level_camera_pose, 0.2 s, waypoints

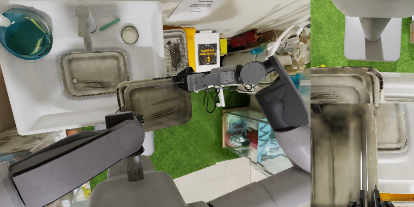R 213 583 -17, -60 79 -11, -12 5 99, 14. L 39 575 -149, 11 99 -12, -99 10 -12, 16. Camera 738, 22 96 -16, 98 -22 0
R553646246440579489488505599014 L510644213511599488401510488016

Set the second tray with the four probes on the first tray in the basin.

R553645246440579489488504599000 L509644213511599489401510487000
